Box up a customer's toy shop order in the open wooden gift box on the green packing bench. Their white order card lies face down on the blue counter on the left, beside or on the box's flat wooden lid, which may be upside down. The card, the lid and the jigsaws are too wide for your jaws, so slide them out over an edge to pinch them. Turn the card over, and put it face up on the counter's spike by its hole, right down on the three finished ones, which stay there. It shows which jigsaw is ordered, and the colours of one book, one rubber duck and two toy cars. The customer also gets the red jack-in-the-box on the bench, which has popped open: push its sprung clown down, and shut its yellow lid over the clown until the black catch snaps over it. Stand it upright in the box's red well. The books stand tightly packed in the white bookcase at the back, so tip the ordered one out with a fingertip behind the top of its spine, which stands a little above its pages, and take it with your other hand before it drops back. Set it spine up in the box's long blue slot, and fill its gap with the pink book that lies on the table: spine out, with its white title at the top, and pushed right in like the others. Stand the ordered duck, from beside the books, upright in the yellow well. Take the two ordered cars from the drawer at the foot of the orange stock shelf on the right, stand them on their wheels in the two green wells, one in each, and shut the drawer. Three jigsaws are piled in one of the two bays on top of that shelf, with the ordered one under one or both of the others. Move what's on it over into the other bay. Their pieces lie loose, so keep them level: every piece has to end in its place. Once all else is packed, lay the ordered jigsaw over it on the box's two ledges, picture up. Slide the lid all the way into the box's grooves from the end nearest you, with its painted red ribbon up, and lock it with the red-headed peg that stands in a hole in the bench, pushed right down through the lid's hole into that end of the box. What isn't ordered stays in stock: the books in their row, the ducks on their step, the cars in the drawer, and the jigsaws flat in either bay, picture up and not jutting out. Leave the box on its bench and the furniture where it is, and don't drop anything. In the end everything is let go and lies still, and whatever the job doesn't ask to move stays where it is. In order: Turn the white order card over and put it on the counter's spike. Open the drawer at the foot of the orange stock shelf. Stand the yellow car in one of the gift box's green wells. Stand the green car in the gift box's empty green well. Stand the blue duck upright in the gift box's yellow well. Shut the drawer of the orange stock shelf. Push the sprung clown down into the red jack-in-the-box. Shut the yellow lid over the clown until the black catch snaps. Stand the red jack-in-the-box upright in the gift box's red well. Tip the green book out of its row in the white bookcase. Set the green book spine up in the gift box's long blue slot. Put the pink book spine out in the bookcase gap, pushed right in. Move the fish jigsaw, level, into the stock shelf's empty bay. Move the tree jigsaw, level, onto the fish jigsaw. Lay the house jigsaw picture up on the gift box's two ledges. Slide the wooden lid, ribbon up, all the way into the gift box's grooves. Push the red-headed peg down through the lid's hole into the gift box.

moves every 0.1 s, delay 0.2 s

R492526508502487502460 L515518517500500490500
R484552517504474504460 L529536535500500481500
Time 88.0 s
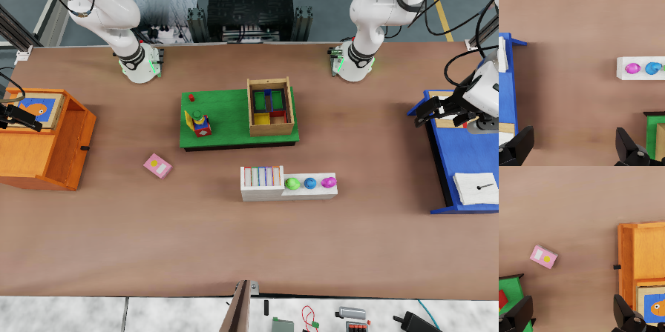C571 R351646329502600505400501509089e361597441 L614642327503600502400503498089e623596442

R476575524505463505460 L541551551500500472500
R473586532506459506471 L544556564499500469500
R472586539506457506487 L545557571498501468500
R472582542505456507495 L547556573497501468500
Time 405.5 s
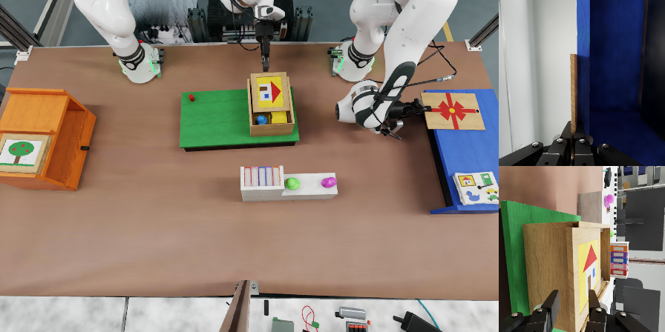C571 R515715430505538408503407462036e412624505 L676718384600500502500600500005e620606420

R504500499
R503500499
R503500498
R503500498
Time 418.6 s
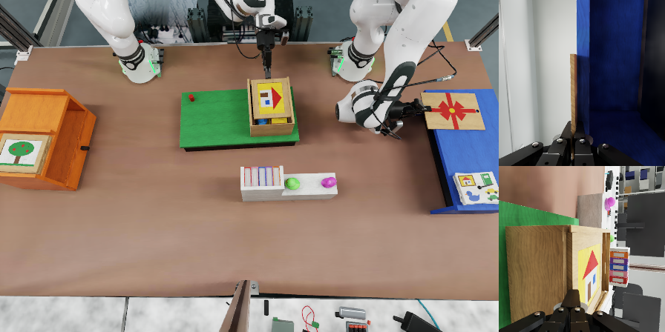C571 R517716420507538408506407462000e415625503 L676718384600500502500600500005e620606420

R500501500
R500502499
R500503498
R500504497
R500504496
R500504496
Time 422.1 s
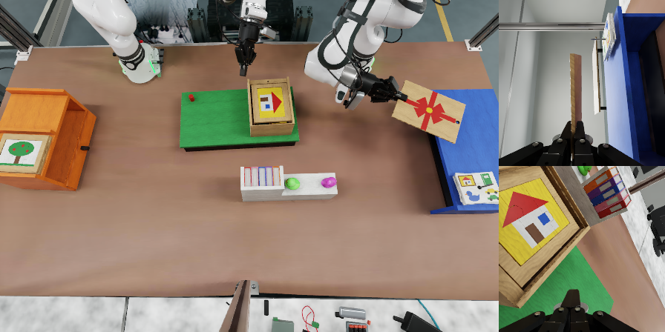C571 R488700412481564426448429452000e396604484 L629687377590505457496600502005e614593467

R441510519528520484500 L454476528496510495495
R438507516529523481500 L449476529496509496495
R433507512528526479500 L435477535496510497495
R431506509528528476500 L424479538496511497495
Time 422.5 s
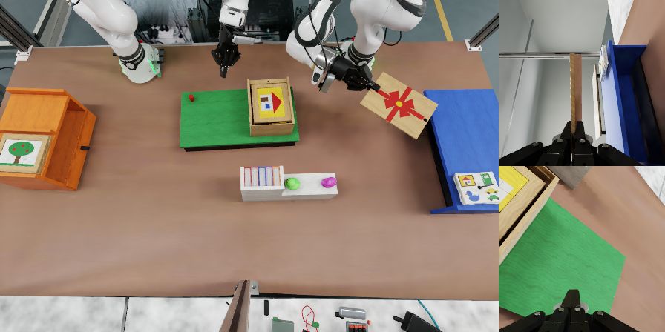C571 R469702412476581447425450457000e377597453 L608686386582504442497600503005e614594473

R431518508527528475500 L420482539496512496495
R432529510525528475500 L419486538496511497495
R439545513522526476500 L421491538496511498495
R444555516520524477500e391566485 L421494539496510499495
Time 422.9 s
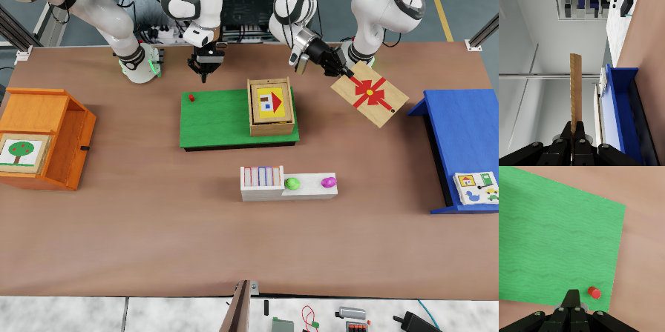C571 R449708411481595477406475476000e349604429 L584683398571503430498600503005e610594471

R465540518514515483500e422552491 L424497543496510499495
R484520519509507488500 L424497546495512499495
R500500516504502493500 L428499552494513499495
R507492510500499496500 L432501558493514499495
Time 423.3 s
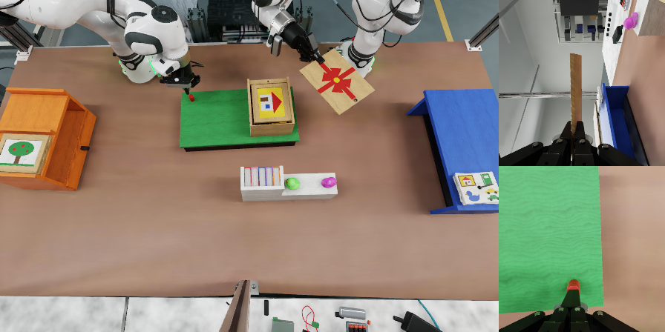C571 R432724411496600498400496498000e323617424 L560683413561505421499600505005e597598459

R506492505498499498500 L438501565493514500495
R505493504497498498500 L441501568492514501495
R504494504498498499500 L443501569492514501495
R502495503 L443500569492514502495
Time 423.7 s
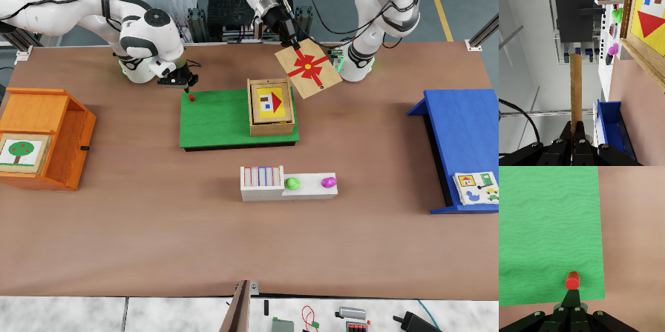C571 R432724414500600501400500500000e318621423 L541688434548506413501600507005e579608454

R500497502 L443500569492514502495
R498498501 L443500569492513503495
R497499501 L448514563492511503495
R497500501 L452527556492510502495
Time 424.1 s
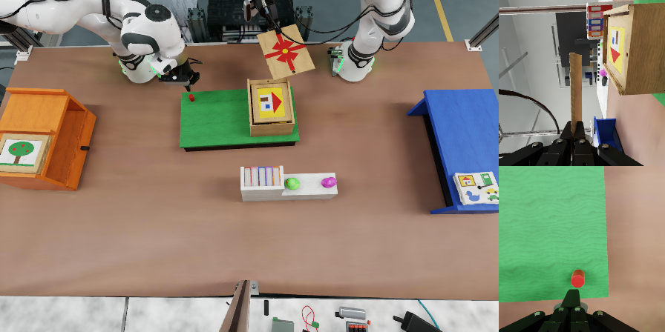C571 R433723414501600499400501498000e318621422 L526693458533506406502600507005e564620463

R498500500 L466549534492505502495
Re497504498 L478565514492502501495
Re498503498 L487546499492499502495
L490522492493498503495
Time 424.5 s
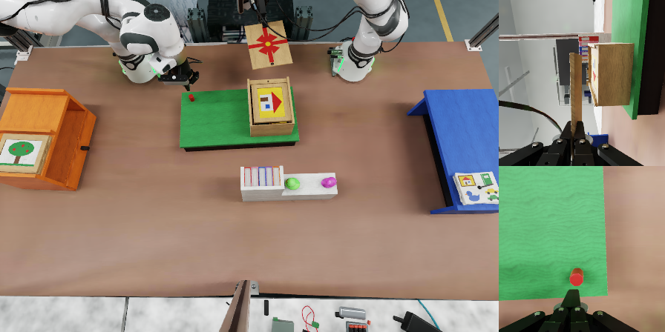C571 R433723415501600500400501498000e317623422 L514707477521505402503600506005e554635476

L490497491494499505495
L488480493495500506495
L489473494494501506495
L490473494494502506495
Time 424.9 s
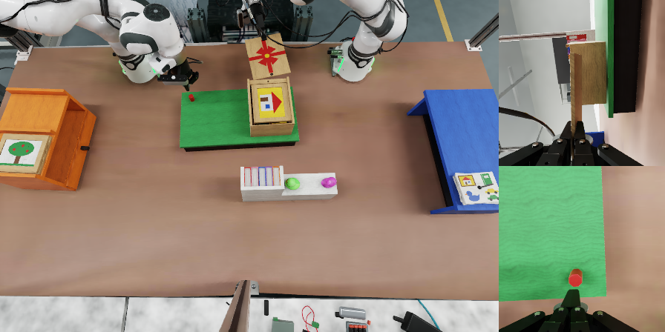C571 R432723414501600500400501498000e317623422 L514722477524503403506600505005e549647479

L493477495495502504495
L496485496496502503495
L499493497497502501495
L501499498
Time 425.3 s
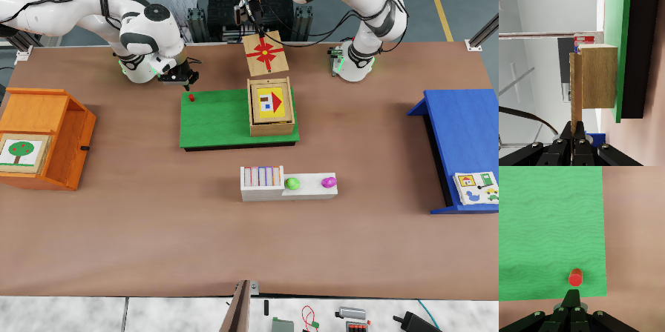C571 R432723415500600500400500498000e317623421 L511715476524501403500600501005e550645479

L502502498
L502503498
L502502499
hold
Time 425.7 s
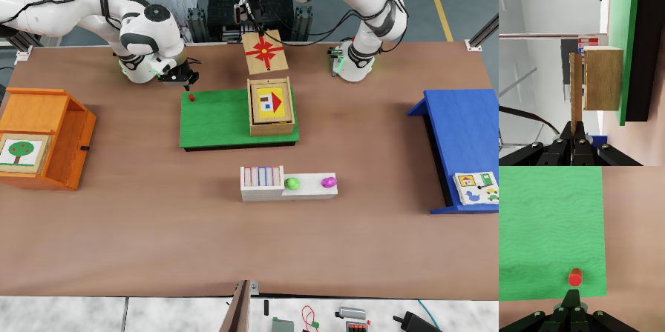C571 R432723415500600500400500498000e317623421 L511715476522500403500600500005e550644479

hold
hold
hold
L502500494
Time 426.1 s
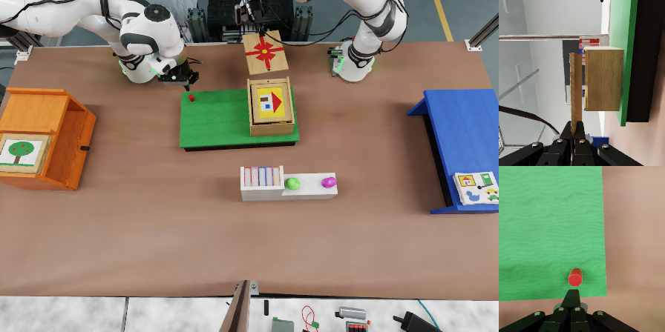C571 R432723415500600500400500498000e317623421 L512715476522499402501600499005e550644479

L505500488500501500495
L505501484
L505501481
L504502481
L502502481
L501502485
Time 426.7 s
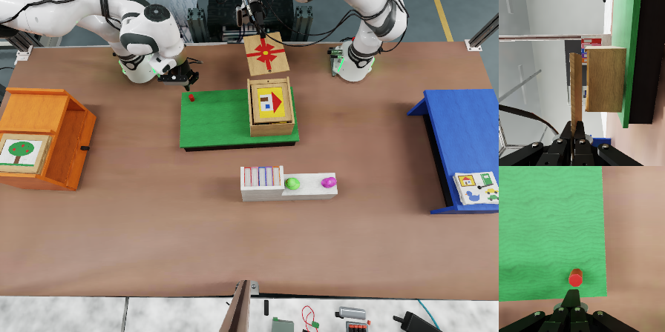C571 R433723414500600500400500498000e317623421 L513715473521497402501600497005e550643478

L500504490
L500507494
L500507497
L499509498
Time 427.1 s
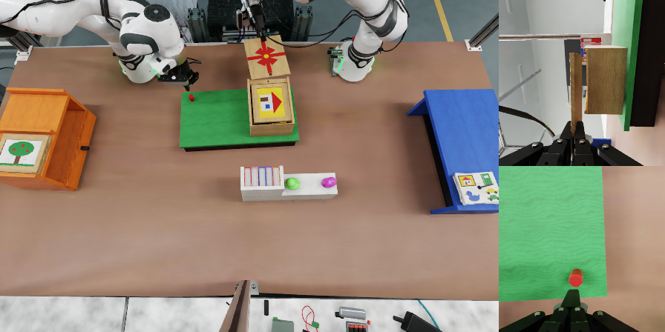C571 R433723414500600500400500498000e317623421 L513716469522497402501600497005e550642475

L499510498
L499510499
L499509499
L499507500
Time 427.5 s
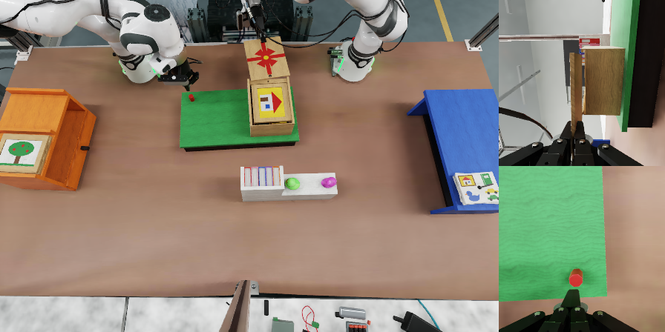C571 R433723414500600500400500498000e317623421 L513717469521497402501600498005e550642475

L499507500
L500507501
L500507501
L500506501
L500504500
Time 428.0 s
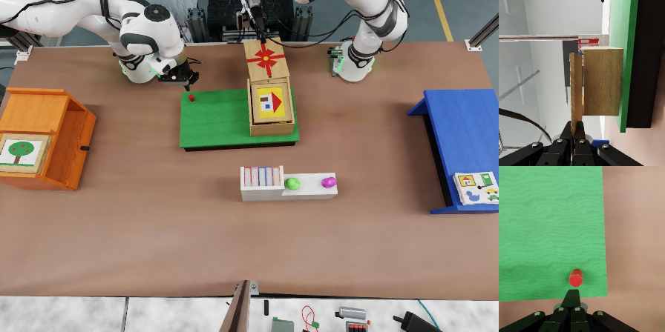C571 R433723414500600500400500498000e317623421 L513718469521498402501600498005e550642475

L500503500
L496502500
L493502501
L492502501501502499495
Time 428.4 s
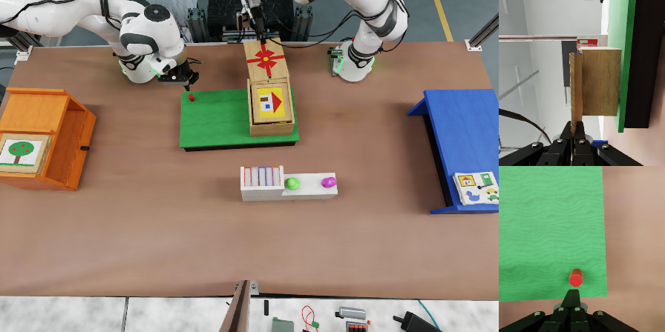C571 R433723414500600500400500498000e317623421 L513719469521498402500600498005e550643475

L492501502501503499495
L493500502501505499495
L494498503501507498495
L496499502501508498495
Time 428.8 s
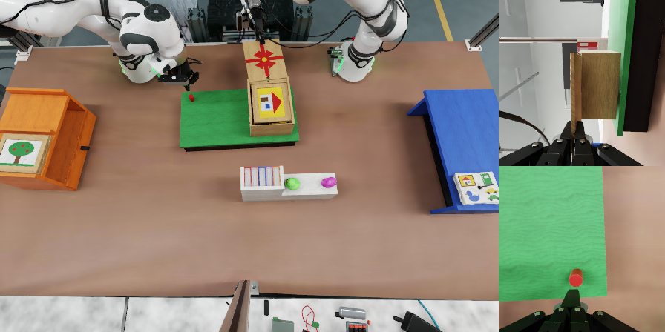C571 R433723414500600500400500498000e317623421 L512719468518498402499600498005e550643475

L496499501501509498495
L496498500502509499495
L496497499502508499495
L496495496502507500495
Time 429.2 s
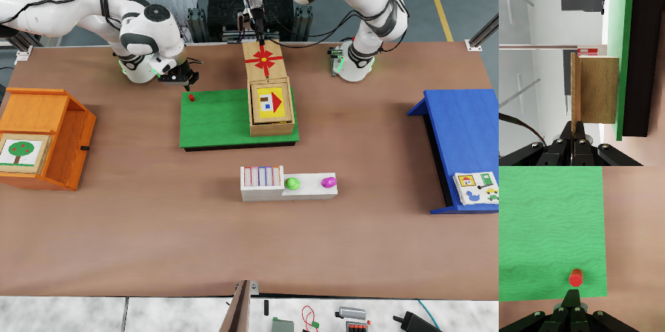C571 R433723414500600500400500498000e317623421 L512720469513497401500600497005e550643475

L497494493502505500495
L497494491503504500495
L498494489503504500495
L498494487502503500495
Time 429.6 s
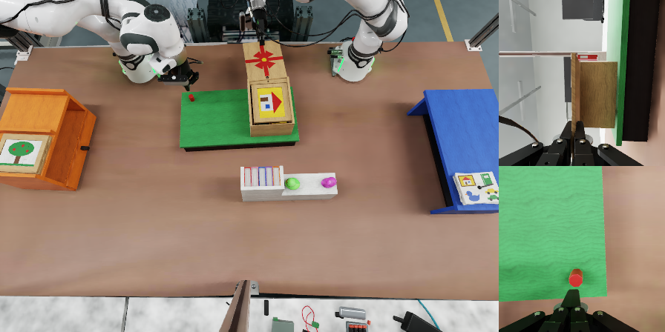C571 R433723414500600500400500498000e317623421 L512721469508497400500600497005e551642475

L499494486502503500495
L498495488502503500495
L498495491502502500495
L498495494
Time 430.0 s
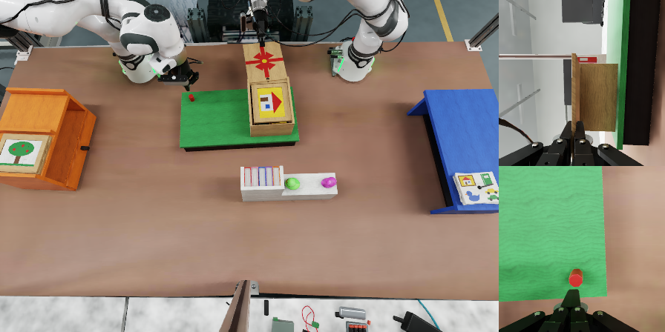C571 R433723414500600500400500498000e317623421 L512721466506497400500600497005e551640474

L498495496
L498495496
L498495496
L498495496
L498496497
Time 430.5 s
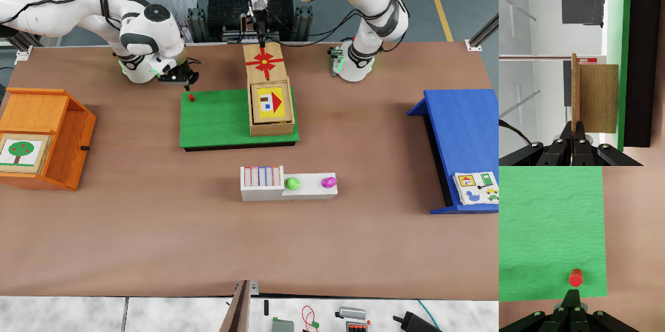C571 R433723414500600500400500498000e317623421 L512720466505497400500600497005e552639473

L499497498
hold
hold
hold
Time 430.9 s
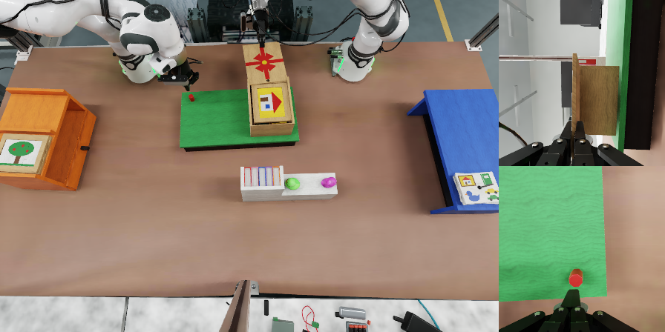C571 R433723414500600500400500498000e317623421 L512719464505499400498600499005e553637472

hold
hold
L503497499500501499495
L506495496500503499495
L509493493500504500495
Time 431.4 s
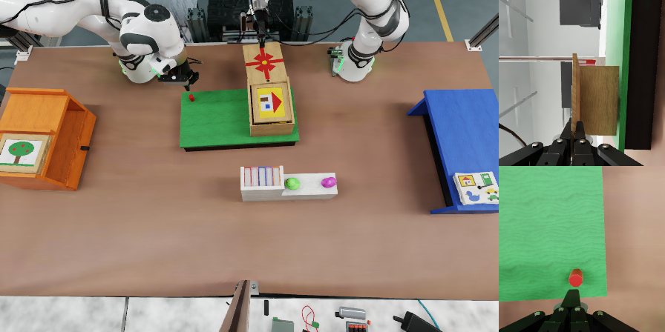C571 R433723414500600500400500498000e317623421 L512719464505499400499600499005e553636472

L511491489501505500495
L511491485500505501495
L511491481500505501495
L510493477500504501495
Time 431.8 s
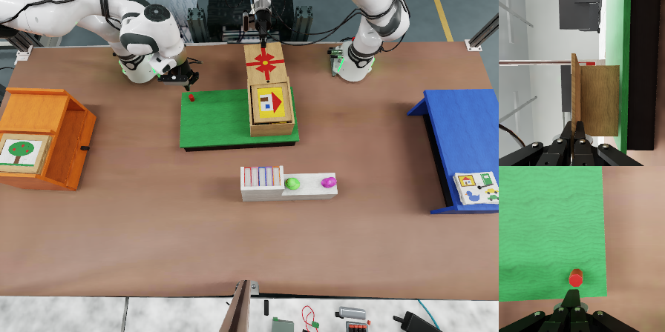C571 R433723414500600500400500498000e317623421 L513719463501500400501600500005e554634470

L509493474500503502495
L508494470
L506494466
L505495464
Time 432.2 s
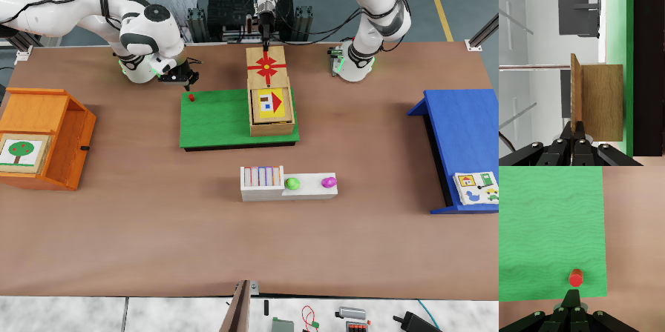C571 R433723414500600500400500498000e317623421 L516718456496500400502600500005e557629466

L505495464
L504495464
L504495464
L503495464
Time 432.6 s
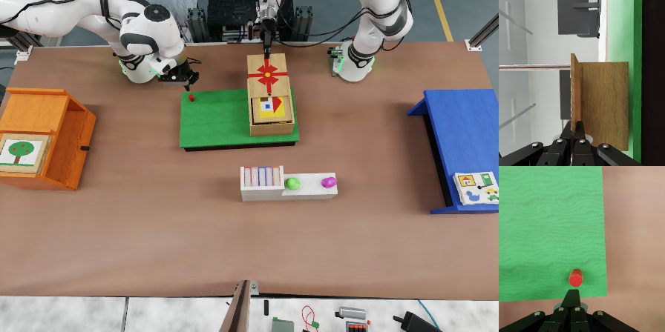C571 R433723414500600500400500498000e317623421 L517718447496500400501600500005e560625461

L503495465
L503495475
L502495478
L502495480
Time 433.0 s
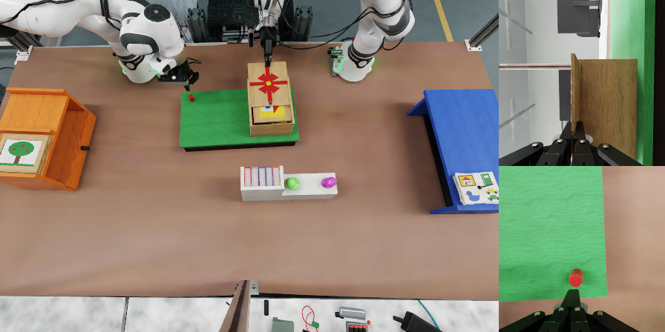C571 R433723414500600500400500498000e317623421 L517718435496500400501600500005e563622456

L502495480
L501495484
L501496485
L501496487
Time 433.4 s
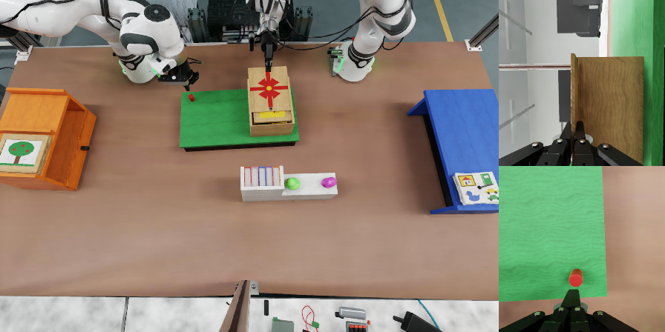C571 R433723414500600500400500498000e317623421 L518718430496500400501600500005e564620454

L501497488
L500497488
L500498488
L500498487
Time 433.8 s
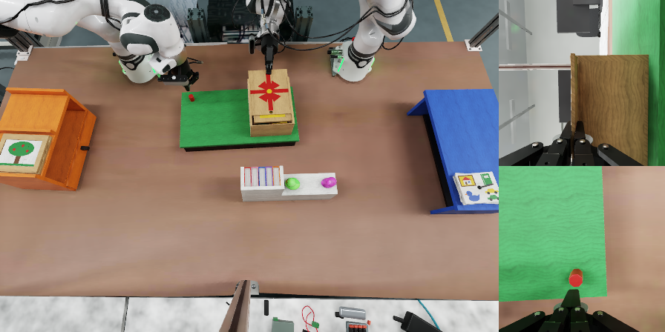C571 R433723414500600500400500498000e317623421 L518718427496500400501600500005e566619453

L500499489
L500499492
L500499495
L500499497
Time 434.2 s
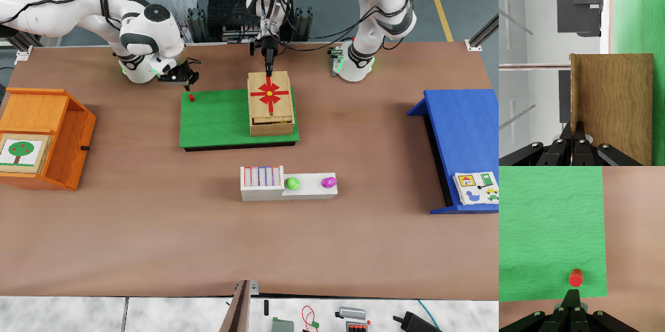C571 R433723414500600500400500498000e317623421 L518718425496500400501600500005e566619452

L500499497
L500499497
L500499498
hold
